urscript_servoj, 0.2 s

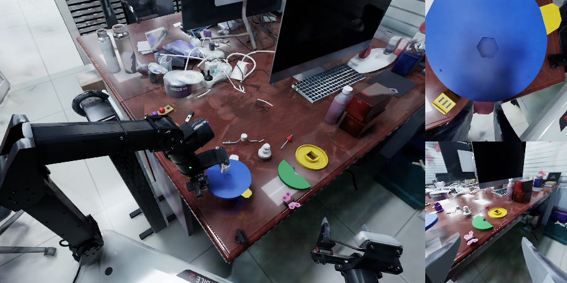R joints -11 10 3 3 -23 3, 245 -276 137, 97 22 -9, 22 -97 -7, 88. L joints -34 89 66 -48 7 21, 269 91 72, 15 -28 -95, -83 -55 3, 29. Camera -43 -61 654, 61 24 -75, 36 -93 0
servoj([-0.1891, 0.1799, 0.0586, 0.0467, -0.4049, 0.0456]) # right
rq_move(0) # right
servoj([-0.5976, 1.5515, 1.1546, -0.8437, 0.1203, 0.3748]) # left
rq_move(170) # left

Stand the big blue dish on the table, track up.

servoj([-0.1678, 0.4796, 0.1739, 0.2077, -0.7478, -0.0881]) # right
servoj([-0.5872, 1.3694, 1.0497, -0.7275, 0.2579, 0.0627]) # left
rq_move(254) # left
